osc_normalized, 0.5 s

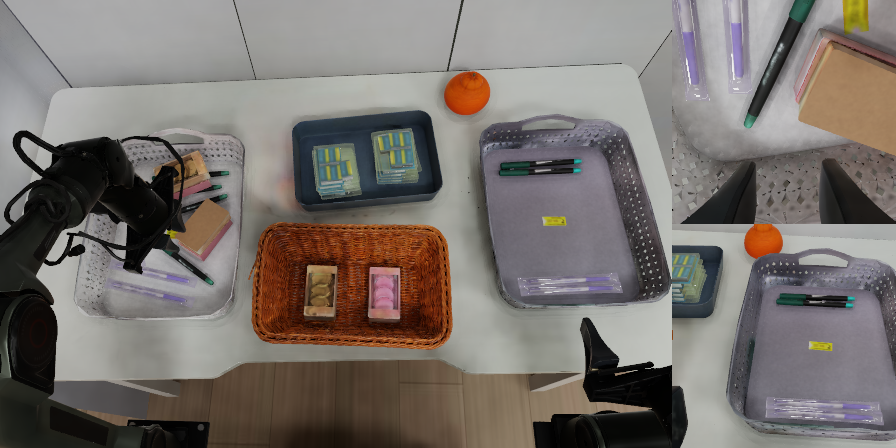R 113 -302 281, 88 2 -48, 4 -100 3, 100. L 310 290 126, -2 -9 -100, 97 -24 0, 27. Camera -2 1 864, 40 4 -92, -3 -100 -6

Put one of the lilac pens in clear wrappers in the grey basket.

[0.000, 0.000, 0.000, 0.000, 0.000, 0.000, -1.00, -0.121, 0.256, -0.127, 0.045, 0.114, 0.005, 0.48]
